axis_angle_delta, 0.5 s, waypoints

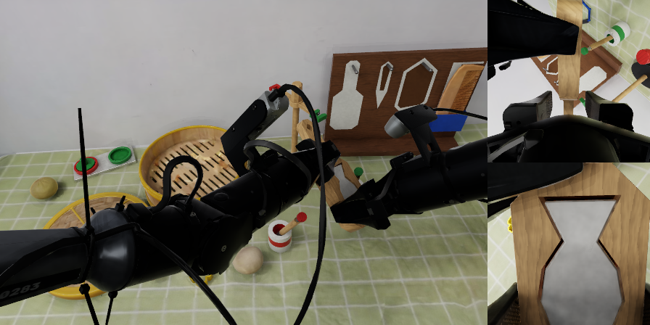R 308 -104 169, 31 64 -70, 63 -69 -35, 60. L 357 -61 207, 71 -64 -29, 20 58 -79, 41. Camera 18 20 539, 71 4 -70, -1 -100 -7

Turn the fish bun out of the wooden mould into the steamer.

right position: 0.0 0.0 0.0; rotation: 0.60 0.21 0.77 0.3; gripper: 4.9
left position: 0.5 -0.2 -0.4; rotation: 0.58 0.81 -0.10 0.5; gripper: 3.1
